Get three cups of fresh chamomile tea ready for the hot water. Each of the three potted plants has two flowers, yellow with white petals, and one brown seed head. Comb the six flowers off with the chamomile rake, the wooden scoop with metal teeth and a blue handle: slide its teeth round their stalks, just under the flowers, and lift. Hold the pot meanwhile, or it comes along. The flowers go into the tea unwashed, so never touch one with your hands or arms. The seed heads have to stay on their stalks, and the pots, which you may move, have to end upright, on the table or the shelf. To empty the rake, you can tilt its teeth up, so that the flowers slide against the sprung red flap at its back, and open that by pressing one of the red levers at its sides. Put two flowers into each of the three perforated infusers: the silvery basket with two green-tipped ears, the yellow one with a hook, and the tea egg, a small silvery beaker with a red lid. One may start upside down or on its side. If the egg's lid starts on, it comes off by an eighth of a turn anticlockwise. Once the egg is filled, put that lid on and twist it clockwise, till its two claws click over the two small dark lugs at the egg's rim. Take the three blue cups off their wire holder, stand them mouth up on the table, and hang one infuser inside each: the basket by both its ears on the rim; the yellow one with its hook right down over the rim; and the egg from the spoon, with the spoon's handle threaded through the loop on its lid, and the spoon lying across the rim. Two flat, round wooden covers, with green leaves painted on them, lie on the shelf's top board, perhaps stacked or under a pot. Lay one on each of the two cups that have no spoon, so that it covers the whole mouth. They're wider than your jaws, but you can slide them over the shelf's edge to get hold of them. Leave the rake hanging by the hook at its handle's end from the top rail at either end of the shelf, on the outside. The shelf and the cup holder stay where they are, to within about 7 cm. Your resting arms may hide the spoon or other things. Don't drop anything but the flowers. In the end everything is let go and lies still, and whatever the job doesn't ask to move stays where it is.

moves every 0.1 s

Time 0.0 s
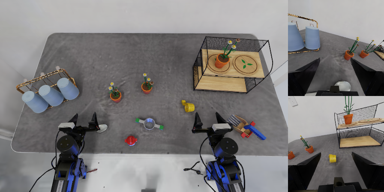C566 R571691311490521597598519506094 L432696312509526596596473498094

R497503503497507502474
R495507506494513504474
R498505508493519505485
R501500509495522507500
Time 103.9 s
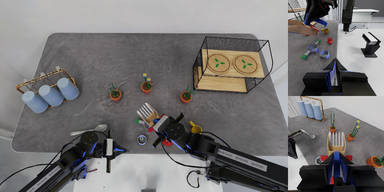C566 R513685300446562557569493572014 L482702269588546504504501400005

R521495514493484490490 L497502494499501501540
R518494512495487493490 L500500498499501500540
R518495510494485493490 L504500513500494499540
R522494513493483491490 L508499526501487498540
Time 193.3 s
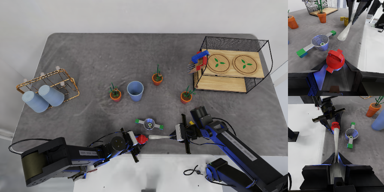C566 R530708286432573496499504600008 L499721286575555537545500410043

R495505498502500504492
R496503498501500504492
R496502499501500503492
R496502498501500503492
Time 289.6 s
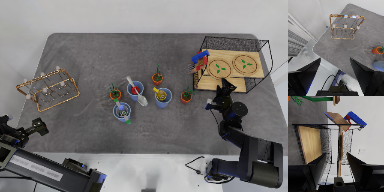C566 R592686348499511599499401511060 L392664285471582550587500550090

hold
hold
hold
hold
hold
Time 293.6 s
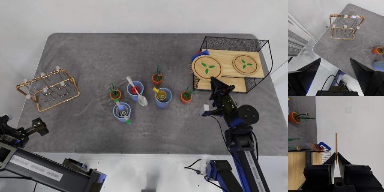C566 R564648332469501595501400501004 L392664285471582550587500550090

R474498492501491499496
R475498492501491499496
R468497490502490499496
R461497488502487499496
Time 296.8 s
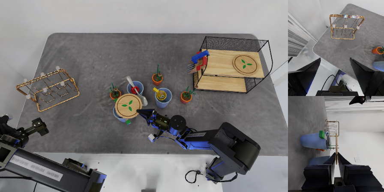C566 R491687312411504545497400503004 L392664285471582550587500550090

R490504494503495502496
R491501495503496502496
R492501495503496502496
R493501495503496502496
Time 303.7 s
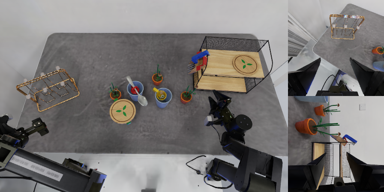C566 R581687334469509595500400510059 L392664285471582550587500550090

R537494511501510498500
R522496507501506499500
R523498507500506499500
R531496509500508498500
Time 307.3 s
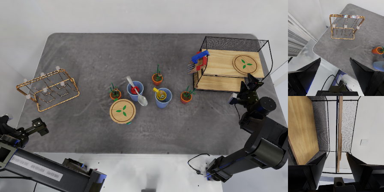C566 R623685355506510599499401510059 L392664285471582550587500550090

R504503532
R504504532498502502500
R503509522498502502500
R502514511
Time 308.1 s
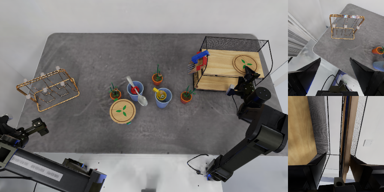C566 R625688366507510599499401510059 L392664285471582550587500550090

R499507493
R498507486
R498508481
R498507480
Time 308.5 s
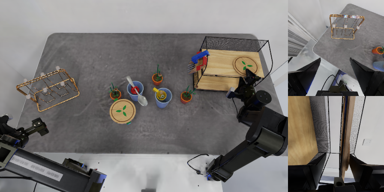C566 R625688361508510599499400510060 L392664285471582550587500550090

R497508480
R497508480
R497507480
R497507481
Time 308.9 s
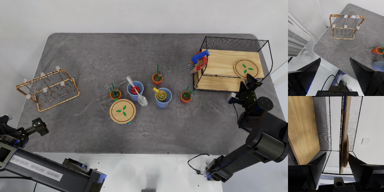C566 R624688354508510599499400510060 L392664285471582550587500550090

R498507488
R498507494
R498502497
R498497498
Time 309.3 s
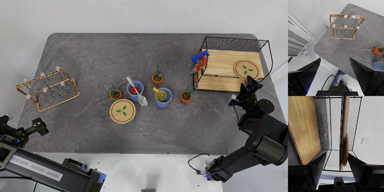C566 R624688352508511599500401511060 L392664285471582550587500550090

R498495495
R498494492
R499498490
R498503490
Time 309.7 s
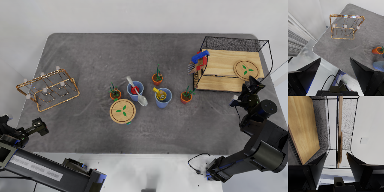C566 R624685350508511599500401511060 L392664285471582550587500550090

R498505490
R497504491
R497503491
R498503492
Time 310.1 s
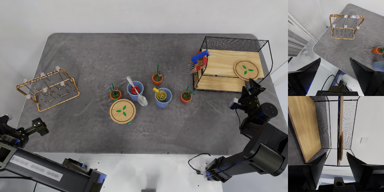C566 R623685346508511599501401511060 L392664285471582550587500550090

R499502495
R498502498
R498502499
R498503499
R498503499
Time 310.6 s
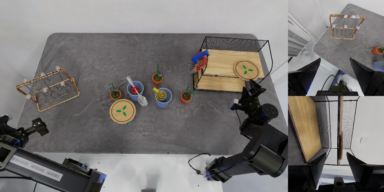C566 R624685346508511599501401511060 L392664285471582550587500550090

R498502499
R498501500
R499501500
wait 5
R500495505504500500470
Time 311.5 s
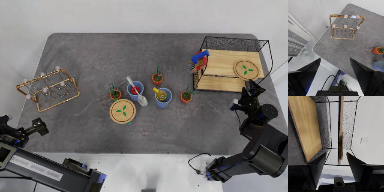C566 R623686346508511599501401511054 L392664285471582550587500550090

R501489510507500500470
R502484513509500499482
R503484514509501499500
R503490508506501500469
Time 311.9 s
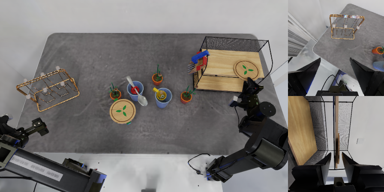C566 R623683350506504600500400504031 L392664285471582550587500550090

R503493503503501500469
R503495501502501500483
R503501500
R503499500
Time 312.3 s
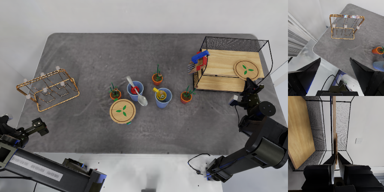C566 R623681351506501600500400501004 L392664285471582550587500550090

R503499500
R503499500
R502499500
hold
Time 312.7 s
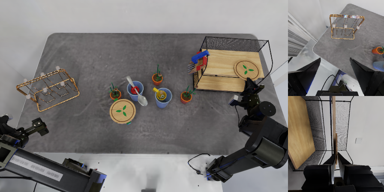C566 R623681351507501600500400501004 L392664285471582550587500550090

hold
hold
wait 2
R499491488
R498482475
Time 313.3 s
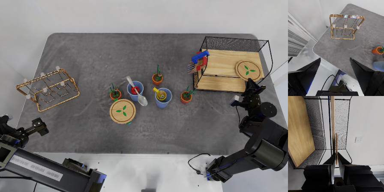C566 R624679348509501600500400500004 L392664285471582550587500550090

R489481468500497500496
R481487469499494501496
R478493471498493501496
R473491476499491501496
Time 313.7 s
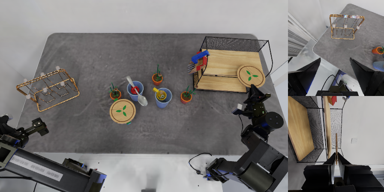C566 R619672336504500600500400500004 L392664285471582550587500550090

R467490480499488500496
R465489482499487501496
R463492484499487501496
R461495485498487501496
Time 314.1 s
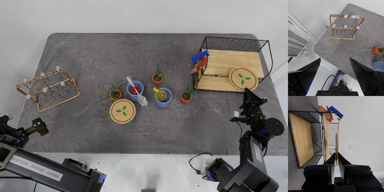C566 R607667330490499600499400499004 L392664285471582550587500550090

R461496486498486501496
R460499488499485501496
R458503490499484501496
R459503492499485500496
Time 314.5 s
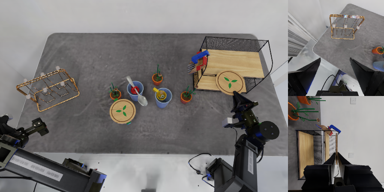C566 R592666326473500596500400500004 L392664285471582550587500550090

R460505494499485500496
R459508495499485500496
R462508495499486500496
R463507496500486499496
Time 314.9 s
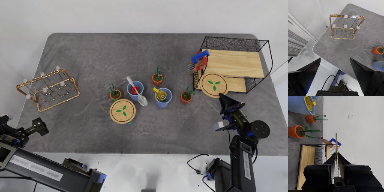C566 R578668324456500590501400500004 L392664285471582550587500550090

R461509497500485499496
R464508497501486499496
R464507497502486499496
R463507498502486499496
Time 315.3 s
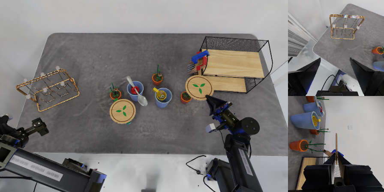C566 R564672324440501580501400501004 L392664285471582550587500550090

R465506498502487499496
R465508498502487499496
R464510499502486499496
R467509499502487499496
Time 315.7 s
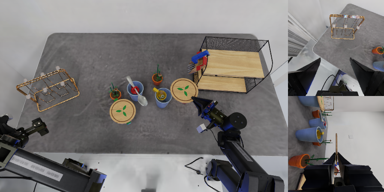C566 R551676324427501568501400503004 L392664285471582550587500550090

R469512502503487499496
R469514505504487499496
R471513504504487499496
R481505501504491499496
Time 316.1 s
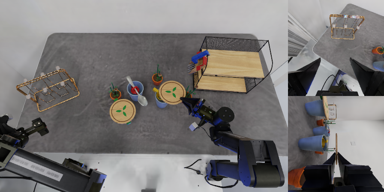C566 R540683326418502557501400503004 L392664285471582550587500550090

R487506502504493499496
R489510504503494499496
R490511504502494499496
R492508502503494500496
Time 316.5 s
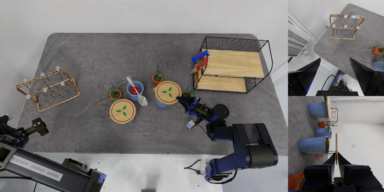C566 R537687329415501552500400502004 L392664285471582550587500550090

R493506500502495500496
R493505499502496500496
R493504500501496500496
R494505500501496500496
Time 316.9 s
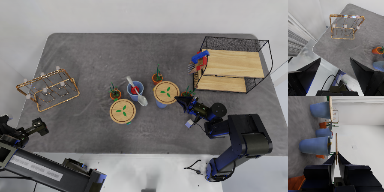C566 R536690330413501549500400501004 L392664285471582550587500550090

R494505500501496500496
R495505499501496500496
R496502498
R497500497
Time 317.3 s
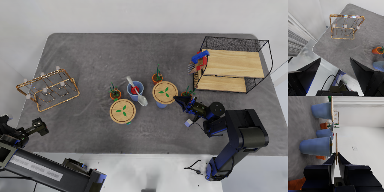C566 R535691331412500547500400501004 L392664285471582550587500550090

R497500496
R498500496
R498500496
R498500497
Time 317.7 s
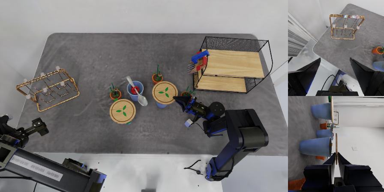C566 R534691331412500547500400500004 L392664285471582550587500550090

R498500497
R499500498
hold
hold
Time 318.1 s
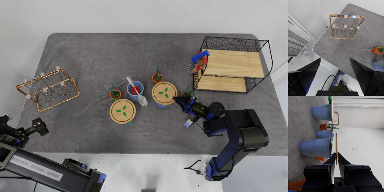C566 R534691330411500546500400500004 L392664285471582550587500550090

hold
R502507499
R504513498
R504513498
R502509499
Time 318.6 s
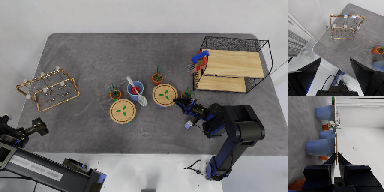C566 R535695329411501546500400501004 L392664285471582550587500550090

R501504500
hold
R501501500500501500516
R501501501499501500516
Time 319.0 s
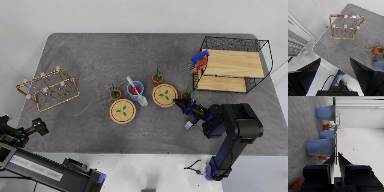C566 R535696329411500546500400500012 L392664285471582550587500550090

R501501501499500500512
hold
hold
hold
hold
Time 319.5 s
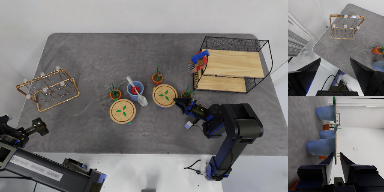C566 R535696329411500546500400501018 L392664285471582550587500550090

hold
hold
R510500494
R519500490
R517498490
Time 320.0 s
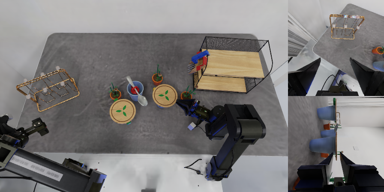C566 R540696328411501546500400502018 L392664285471582550587500550090

R520488487502499500531
R527480484501500500531
R519485488500500500519
R506496494
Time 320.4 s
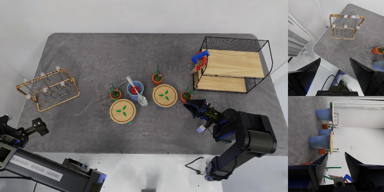C566 R547691324412500547500400499049 L392664285471582550587500550090

R500502498
hold
hold
hold
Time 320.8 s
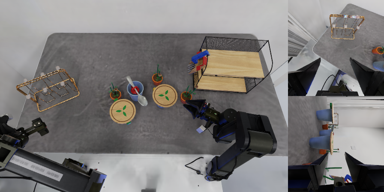C566 R547691323411500546500400500049 L392664285471582550587500550090

hold
hold
hold
hold
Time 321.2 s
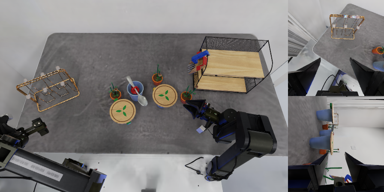C566 R547691323411500546500400500049 L392664285471582550587500550090

hold
hold
hold
hold
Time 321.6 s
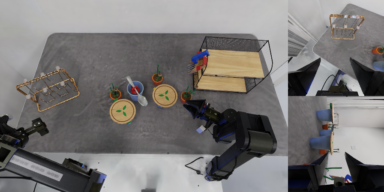C566 R547691323411500546500400500049 L392664285471582550587500550090

done
